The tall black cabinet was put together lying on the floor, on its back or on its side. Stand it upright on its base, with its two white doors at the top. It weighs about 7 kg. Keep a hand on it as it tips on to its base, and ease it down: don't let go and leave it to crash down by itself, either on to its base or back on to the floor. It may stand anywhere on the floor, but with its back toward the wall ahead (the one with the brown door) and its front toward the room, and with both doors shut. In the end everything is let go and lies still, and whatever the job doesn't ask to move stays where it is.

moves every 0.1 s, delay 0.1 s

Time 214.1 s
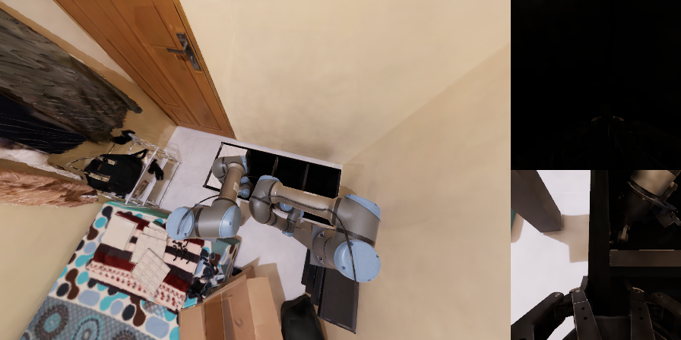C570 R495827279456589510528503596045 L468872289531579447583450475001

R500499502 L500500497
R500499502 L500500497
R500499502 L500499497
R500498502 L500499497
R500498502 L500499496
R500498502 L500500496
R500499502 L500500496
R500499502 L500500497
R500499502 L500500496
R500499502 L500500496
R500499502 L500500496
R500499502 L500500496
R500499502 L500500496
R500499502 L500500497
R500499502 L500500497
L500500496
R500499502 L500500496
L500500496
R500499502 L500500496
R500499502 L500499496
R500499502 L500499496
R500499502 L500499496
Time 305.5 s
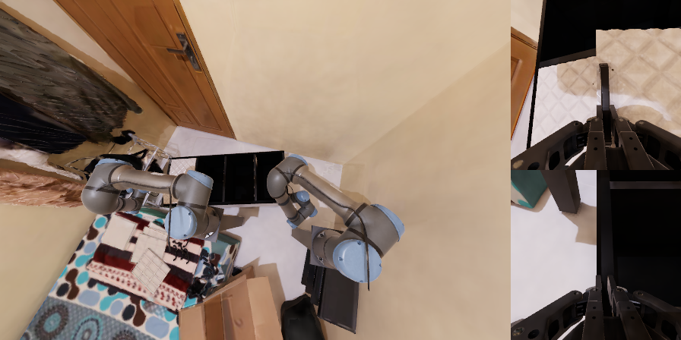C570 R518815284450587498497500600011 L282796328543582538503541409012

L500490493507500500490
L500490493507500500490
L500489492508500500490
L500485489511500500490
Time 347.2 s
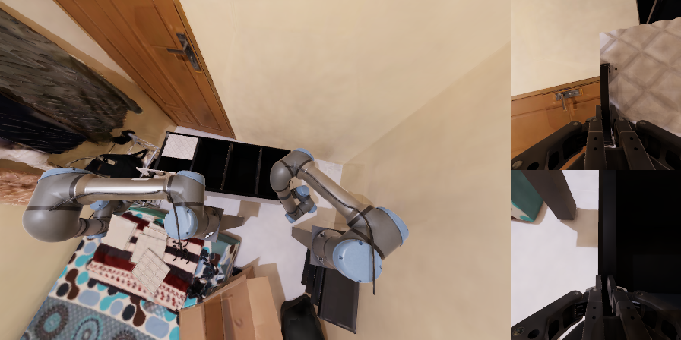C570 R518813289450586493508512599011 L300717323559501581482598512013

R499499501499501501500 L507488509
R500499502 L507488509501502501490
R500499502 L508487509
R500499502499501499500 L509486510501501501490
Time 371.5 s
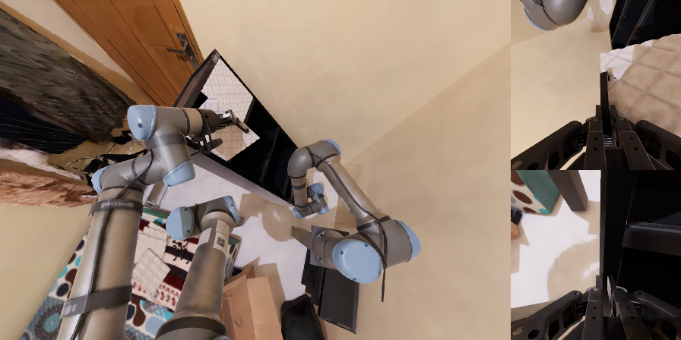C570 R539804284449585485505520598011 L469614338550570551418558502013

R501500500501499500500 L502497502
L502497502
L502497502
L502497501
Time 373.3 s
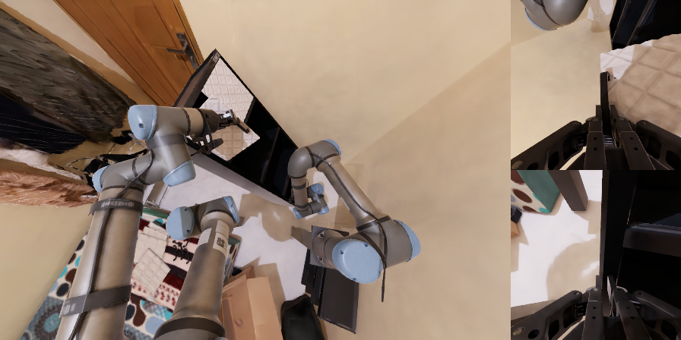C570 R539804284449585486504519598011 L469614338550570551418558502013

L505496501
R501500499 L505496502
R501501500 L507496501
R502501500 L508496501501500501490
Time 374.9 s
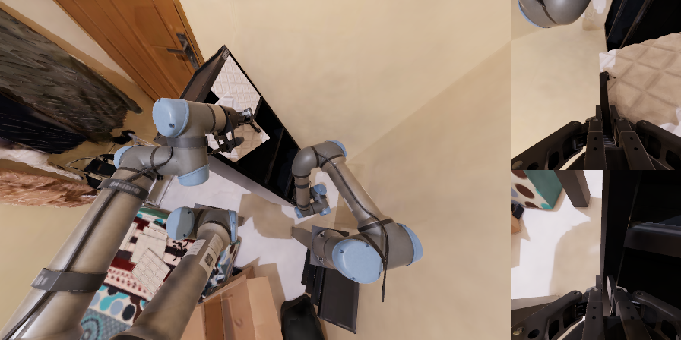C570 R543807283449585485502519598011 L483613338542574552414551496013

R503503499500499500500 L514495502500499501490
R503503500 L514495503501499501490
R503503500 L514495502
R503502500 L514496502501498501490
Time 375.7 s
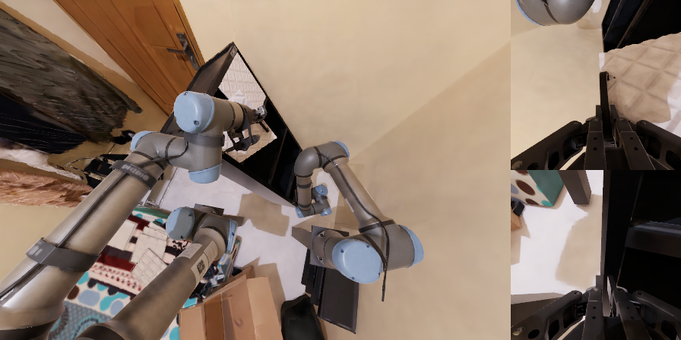C570 R546809282449585484501519598011 L492613338536577553412547491013

R504503500 L516495502
R503503499 L514496502500498501490
R504503499 L515497502501498501490
R503503499 L516497501
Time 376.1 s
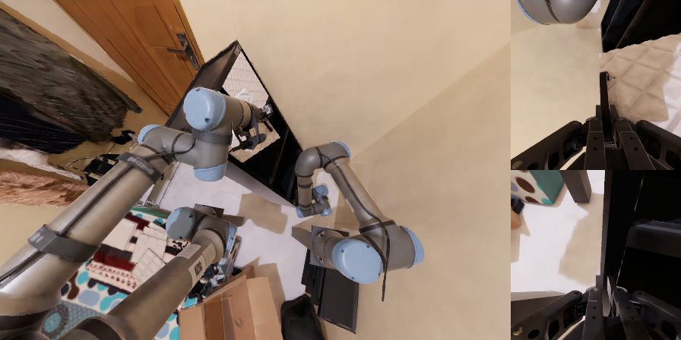C570 R547810281449585484500518598011 L497612338533578553412545488013

R504503500 L516497502501499502490
R503503499501499500500 L516497502500498502490
R504503499 L516497502
R503504499 L515497502500498501490
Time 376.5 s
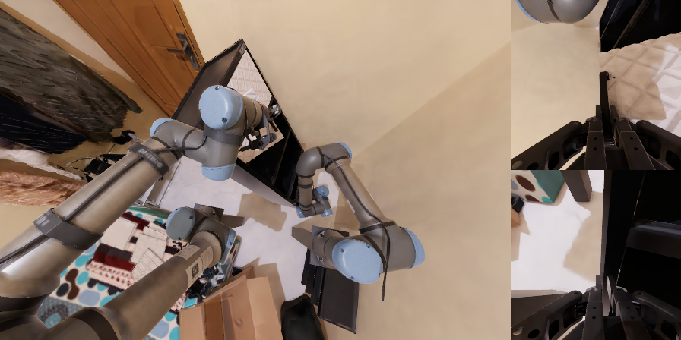C570 R549811280449585485500518598011 L502612338530580553410542486013

R503504500 L517497502500498501490
R503504500 L517497502500498502490
R503503499 L516498502500498502490
R504504499500499500500 L516498502501498502490
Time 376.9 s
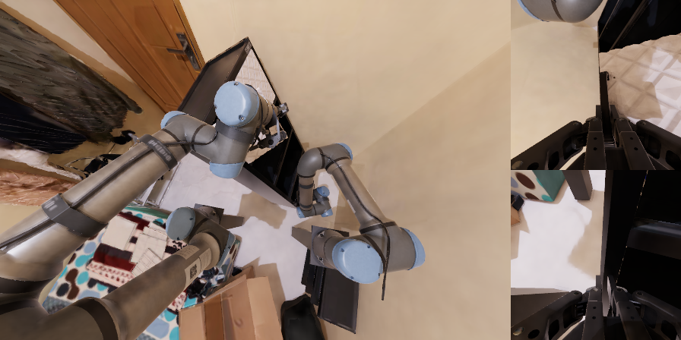C570 R550812280449585485500517598011 L506613338526581553410540484013

R503504499 L517499502501498501490
R503504499 L517499502500498501490
R503504499501499500500 L517499502500497501490
R503504499 L517499501500497502490
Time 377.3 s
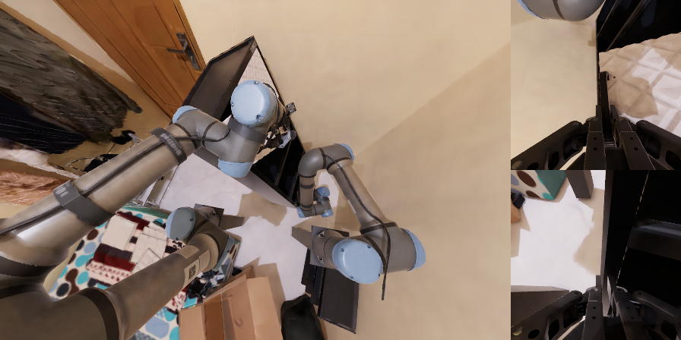C570 R551813279450585484499517598011 L512613338522582553409537481013

R504504499 L517499501500497502490
R503504499 L517499502
R503504499 L518499502500498501490
R502503500 L512499502
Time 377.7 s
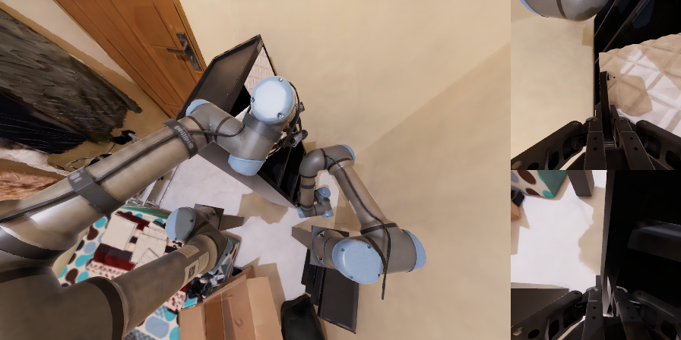C570 R552814279450585484498517599011 L517614338519583553409535478013

R502503500 L511499502500498501490
R502503500501499501500 L510499502500498501490
R502503500 L513499501
R501503500 L512499501501498501490
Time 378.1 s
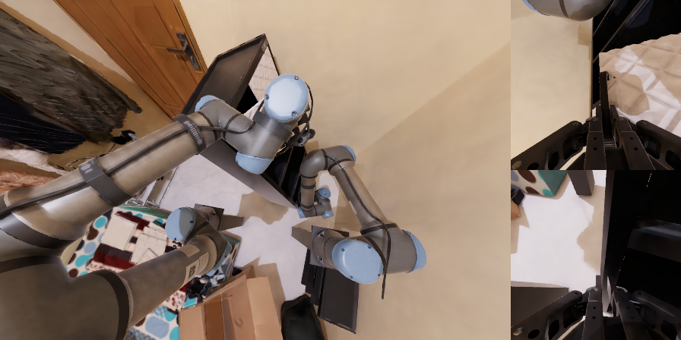C570 R553815278449585485497516599011 L520614338516584553409533475013

R501502499 L511499502
R501502499 L511499502501498501490
R501502500 L509499502
R501502500 L509499501500499501490
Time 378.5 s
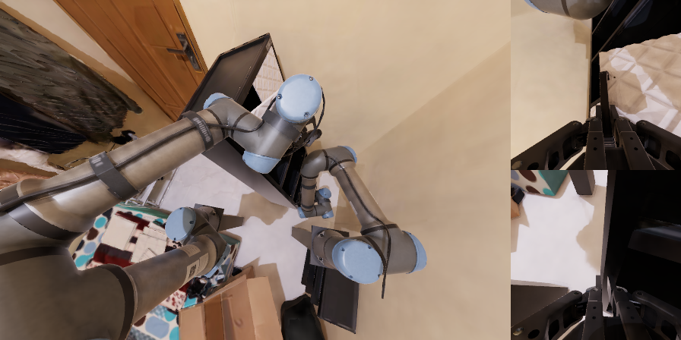C570 R554816278449585485497516599011 L524614338513584553409531473013

R501502500 L507499501
L508499501
R500502500 L507499502501499500490
R500502500 L507499502
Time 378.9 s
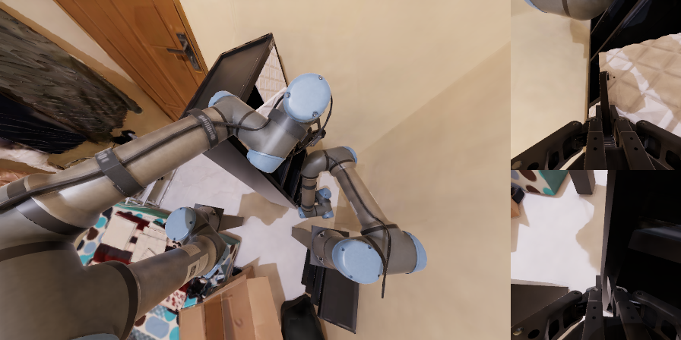C570 R554817278449585485497516599011 L526615338512584553409530473013

L506499502500499500490
R501501500 L505499501
L506499501500499500490
L505499501
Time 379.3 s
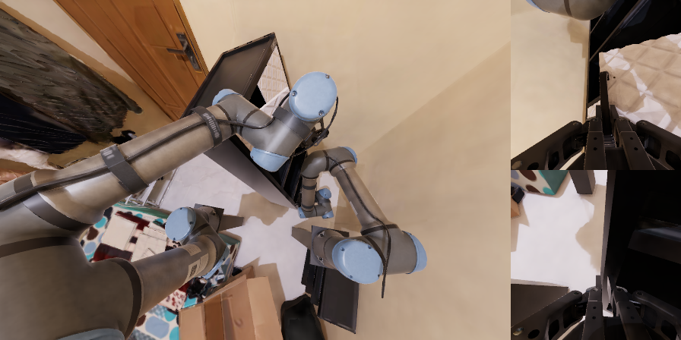C570 R554817277449585485497516599011 L527615338511585552409529471013

R500501501 L505499502
L504498502
R500501501 L505498501501499500490
R500501500 L505499501
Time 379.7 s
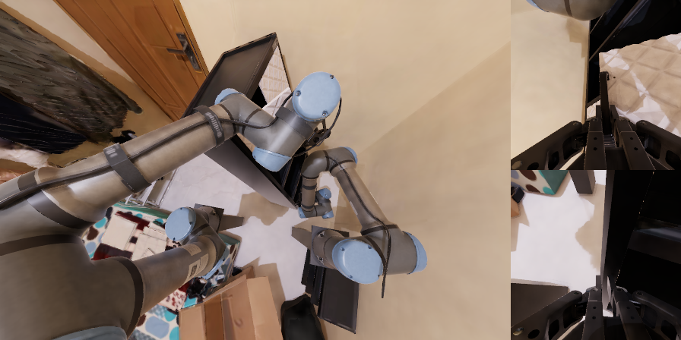C570 R554817277449585485497516599011 L528615338510585552409529471013

L505499501
R500501500 L504499502
R501501500 L505498502
R501501500501499500500 L505499502501499500490
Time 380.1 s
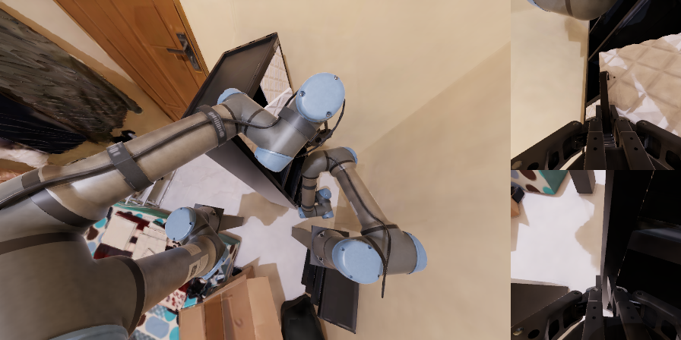C570 R554818277449585485497516599011 L528615338509585553409528470013

L505499501
L504499501
R500501499 L504499502
L503498502
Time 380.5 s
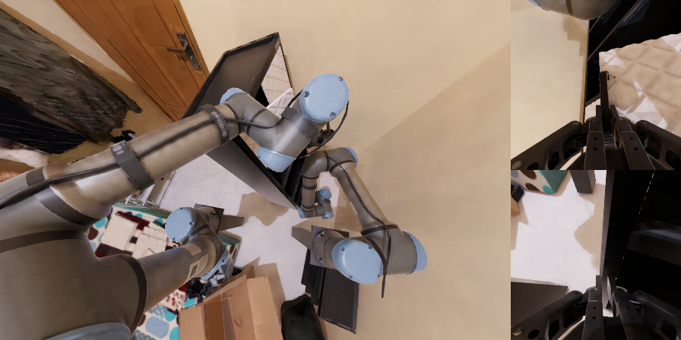C570 R555818277449585485496515599011 L529615338508585553409528470013

L503498502
L502498501
L502498501
L502498501
L502498501
L502498502
L502498502
L502498502
L502498501
L502498501
L502498502
L502498502
L502498502
R500499500 L503498502
R500498500 L504499502
R500497500 L505499502500499500490
R499496501 L506500501
R498494501 L507500501500498501490
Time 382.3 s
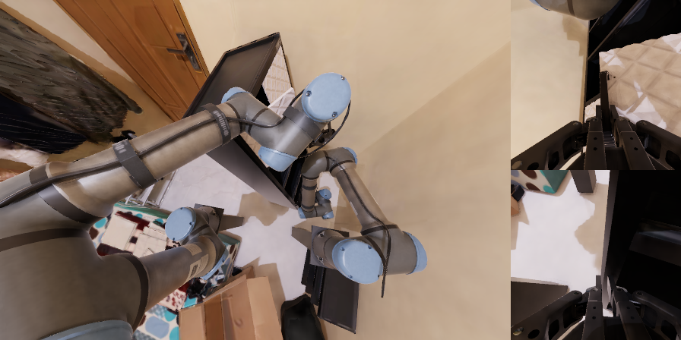C570 R555818277449585485496515599011 L530616338507585552409527469013

R498492502 L509500501
R498491501501500501500 L511501502500498501490
R498490502 L512501502500497501490
R497489501 L514502502500497502490
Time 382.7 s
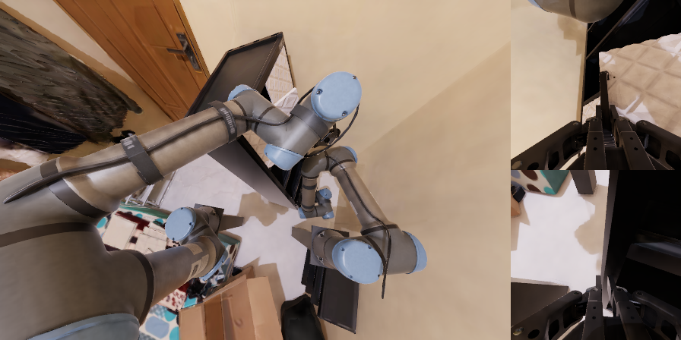C570 R554815277449585485496514599011 L533616338504585552409525466013

R498488501500501502500 L514503501500497502490
R498488501 L515503502500497502490
R498488502 L514503501500496502490
R498489501501500501500 L515503502500496502490
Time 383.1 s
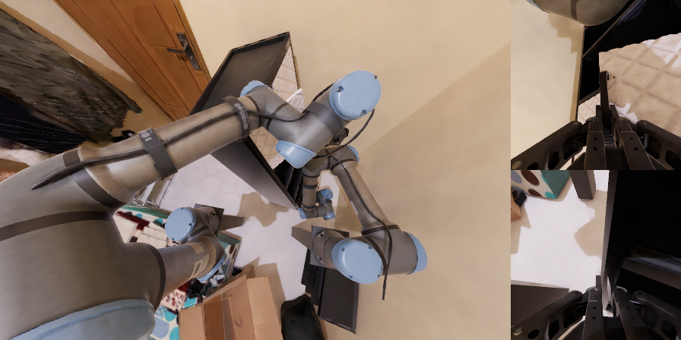C570 R554811277447584486496514599011 L537617338500586551410522462013

R499490501 L513503502500496502490
R500492501502501501500 L513503502500496501490
R500493501 L512504501501496501490
R500495501501501501500 L513504502501496502490
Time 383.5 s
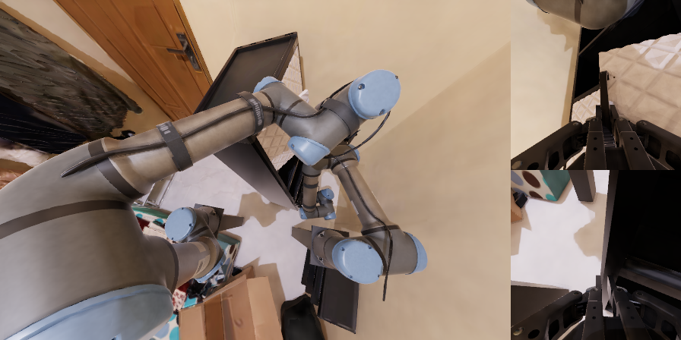C570 R553809277447584487496513599011 L541619338495586551411520458013

R501497498 L512504502500496502490
R502499500501501502500 L512503502500496502490
R502500500 L510504501500496501490
R502502500 L511504502500496502490
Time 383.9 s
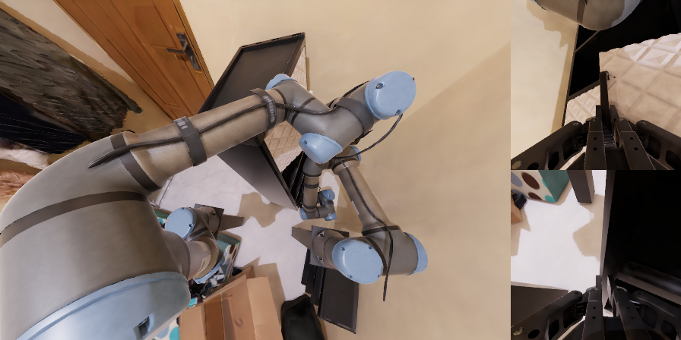C570 R554808277445583489497512599011 L545620338490586550413517453013

R502502500501501501500 L510504502500496502490
R503503500 L510503502500496502490
R502502500 L506502502
R502502501500501501500 L506502503501497501490
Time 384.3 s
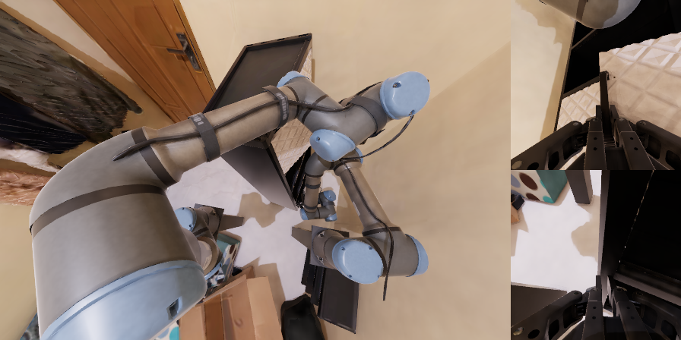C570 R555809277445583490498511599011 L547622338486586549415514450013

R502502502501502501500 L506502502501497501490
R502502502 L507502502501497501490
R502501502 L506502502500497501490
R502501503500501501500 L506502502
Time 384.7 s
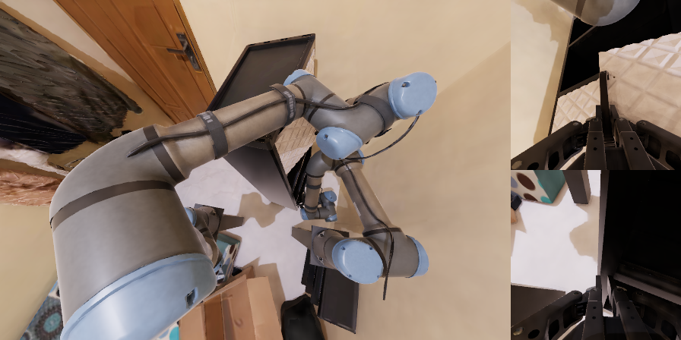C570 R556809277444582491499510600011 L549622338483586548416513447013

R503501503 L506503502500497500490
R502501504501501501500 L505503501501498501490
R502501504 L505503502501497501490
R501501504501501501500 L505502501
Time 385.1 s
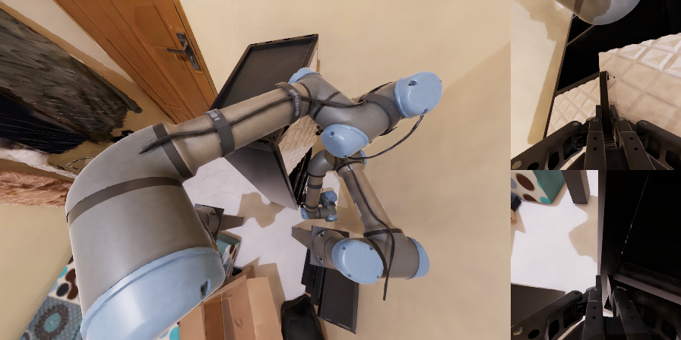C570 R556810278443582492500510600011 L550623338480586547418512444013

R501501503 L504501502500498500490
R501501502 L504501502500498500490
R502501502501501501500 L504501502
R502501503 L504502502501498500490
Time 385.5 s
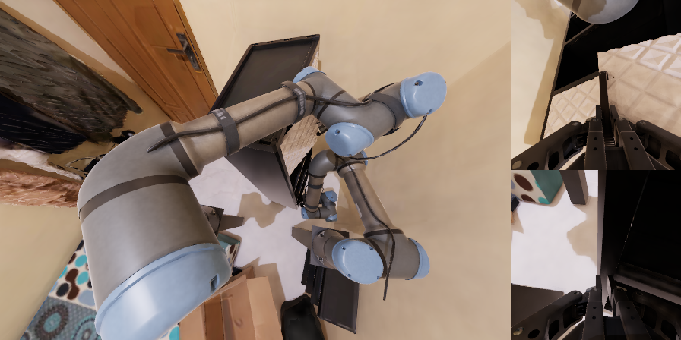C570 R557811279443582493501509600011 L551624338478586546419511442013

R502501503 L504502502501498501490
R501501502 L503502502
R501500503500501501500 L503502501
R501500503 L503502501500499500490
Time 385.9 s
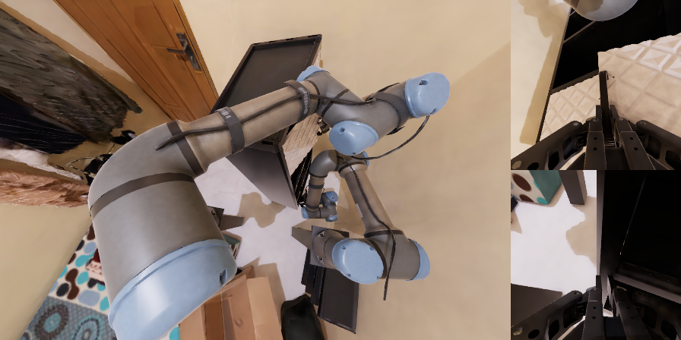C570 R558811279442581494501509600010 L552624339476585546420510440013

R501501504 L503503501500498500490
R501500504 L503503501
R501500504501501500500 L503503501500498500490
R501500504 L503503501
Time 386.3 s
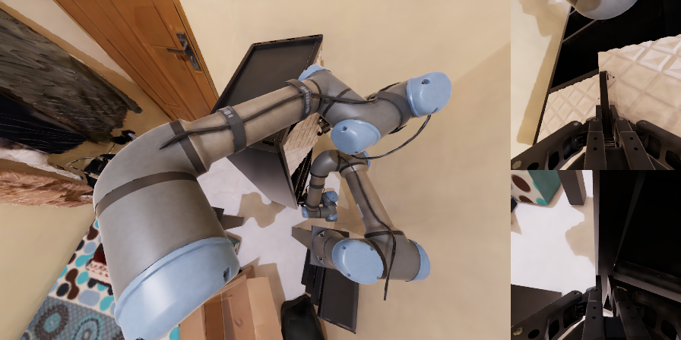C570 R558812280442581494502509600010 L552624339475585546422510439013

R501500503 L503503501
R501500502 L502502500500499501490
R501500501500501501500 L502502500
L501502500
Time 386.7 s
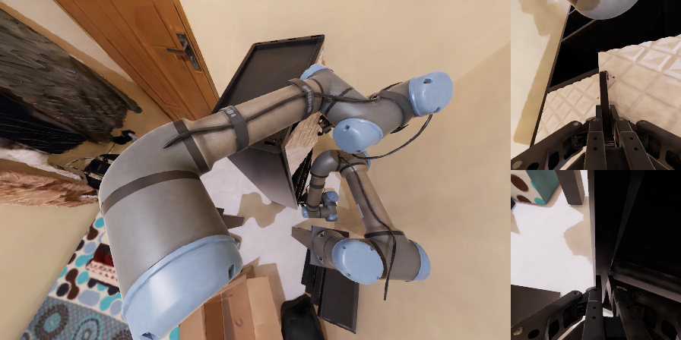C570 R558812280442581495503508600011 L553625339474585545422509438013

L501502501
hold
hold
hold
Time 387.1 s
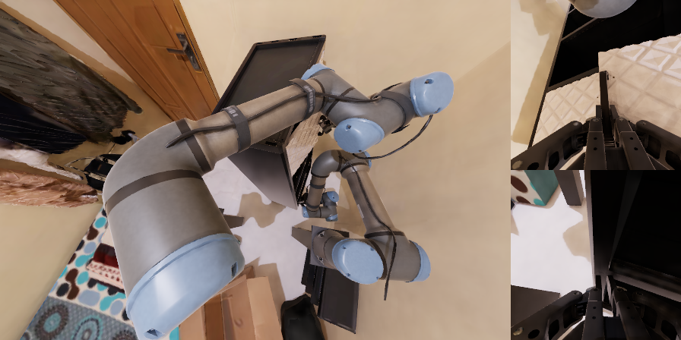C570 R559812281441581495503508600011 L553625339474585545422509438013

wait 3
R501500500
hold
R502500500 L500502501500498501490
R503500500501501500500 L500502502
R504500500 L499502502500497501490
R504501499501502500500 L499502502500498500490
